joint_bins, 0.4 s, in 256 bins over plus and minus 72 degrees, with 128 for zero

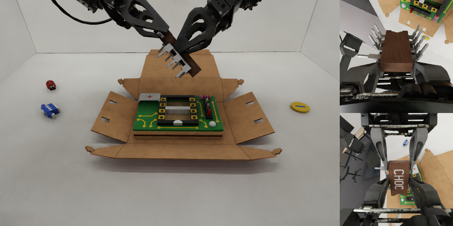R joints 18 15 26 60 65 -87, 291 -21 180, -24 76 -61, 87 -11 -48, 52. L joints -14 21 21 -69 80 99, 311 22 209, -31 -87 -38, 88 -11 -46, 52. Camera -110 -3 320, 80 2 -60, 2 -100 -1

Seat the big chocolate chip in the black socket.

128 128 128 129 128 127 115 128 128 128 128 128 128 116
